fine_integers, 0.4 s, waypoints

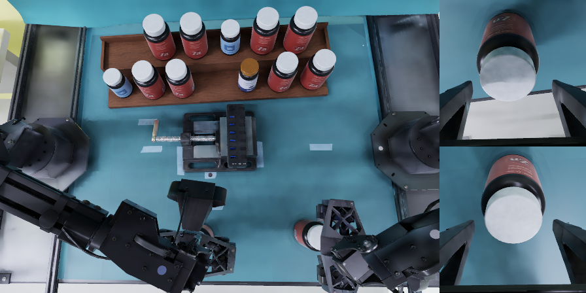R -202 -185 128, 0 -1 -100, -100 9 0, 65. L -212 68 129, 0 0 -100, -15 -99 0, 66. Camera -133 4 676, 22 3 -97, -1 -100 -3
-20152,-18540,12763,21161,-23202,120,6540,-21220,6814,12859,-31293,2328,-18,6554

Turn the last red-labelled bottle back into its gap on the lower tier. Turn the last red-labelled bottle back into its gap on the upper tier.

-20152,-18783,11492,21115,-23232,195,6618,-21149,7192,11335,-31136,2255,-111,6590
